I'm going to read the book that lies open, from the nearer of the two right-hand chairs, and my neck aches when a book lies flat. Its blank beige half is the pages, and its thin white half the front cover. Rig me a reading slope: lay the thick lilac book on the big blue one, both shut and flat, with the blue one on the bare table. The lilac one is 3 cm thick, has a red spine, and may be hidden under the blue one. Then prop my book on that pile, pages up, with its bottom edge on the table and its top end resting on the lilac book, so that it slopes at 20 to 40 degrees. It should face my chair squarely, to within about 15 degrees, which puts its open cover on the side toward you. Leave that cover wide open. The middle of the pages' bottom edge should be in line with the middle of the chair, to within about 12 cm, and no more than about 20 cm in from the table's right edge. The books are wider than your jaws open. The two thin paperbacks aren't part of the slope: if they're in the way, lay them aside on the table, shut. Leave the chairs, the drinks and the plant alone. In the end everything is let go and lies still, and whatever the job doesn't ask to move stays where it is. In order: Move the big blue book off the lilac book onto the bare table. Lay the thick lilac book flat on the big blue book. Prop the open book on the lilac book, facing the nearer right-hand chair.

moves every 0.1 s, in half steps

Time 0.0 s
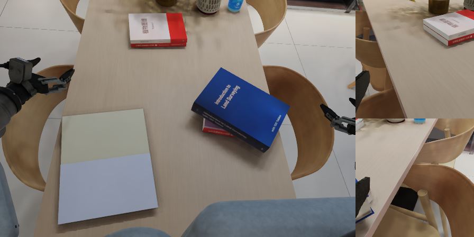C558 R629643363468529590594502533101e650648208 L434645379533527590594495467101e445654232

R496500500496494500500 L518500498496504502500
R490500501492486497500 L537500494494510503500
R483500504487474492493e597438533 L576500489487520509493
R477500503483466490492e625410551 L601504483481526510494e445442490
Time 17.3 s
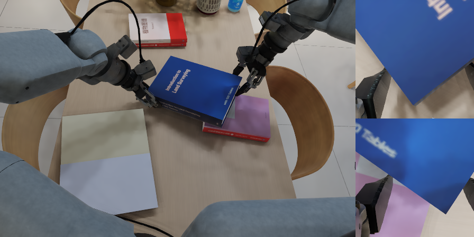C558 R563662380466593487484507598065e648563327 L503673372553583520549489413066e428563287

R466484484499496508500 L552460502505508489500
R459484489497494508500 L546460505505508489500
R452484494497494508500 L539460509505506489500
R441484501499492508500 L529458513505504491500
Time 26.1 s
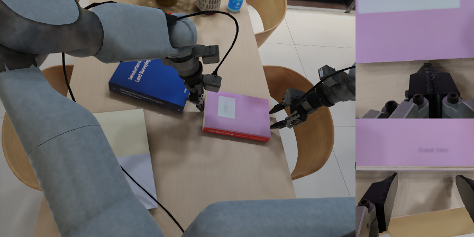C558 R595678362453588504511502599056e683575293 L541678369535594495488499401000e457562317

R480494498 L521496494
R482492498 L521494492
R480488498 L525492489
R478478495 L525480489
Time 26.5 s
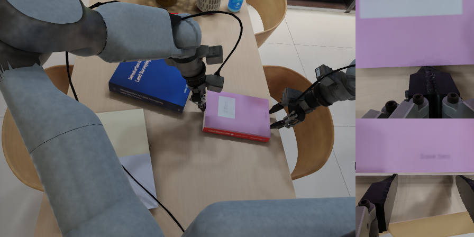C558 R594678361455589504512502599056e682575294 L542678369533594496490499401000e458562317

R478468495 L526470487
R480448500 L525450489500504496500
R482434500 L525436491500504496500
R482438502e499476492 L525440493500504496500
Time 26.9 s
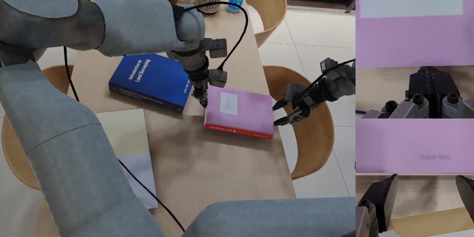C558 R594671361455589503513503599056e683573292 L542670369532595496490499401000e458558316

R482450502e496476496 L523452491501504494500
R482470498 L524470487499506494500
R480482498 L524482487498506496500
R482488498 L525486489498504496500
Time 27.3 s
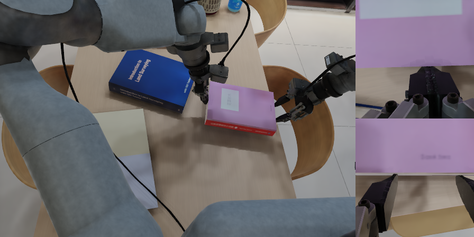C558 R594667361455589504512502599056e683570291 L541667369532595496490499401000e457556314

R482488498 L525488491499504494500
R482488498 L525488489499504494500
R482488498 L525488489499504494500
R482488498 L525488489499504494500
R482488498 L525488489499504494500
R480478500 L525476491499504494500
R480466500 L525466491499504494500
R465458508 L512458497499504494500
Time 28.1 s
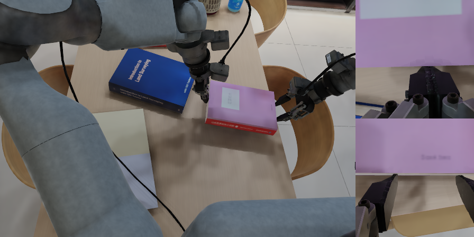C558 R593665361455589503513503599056e682569292 L541665369532595496490499401000e457555314

R452454515502496504500 L500454502
R431458526502492504500e462460548 L481462510501502494500
R418464533502492504500e449456560 L466470516501500494500
R405472535504492504500 L456480519
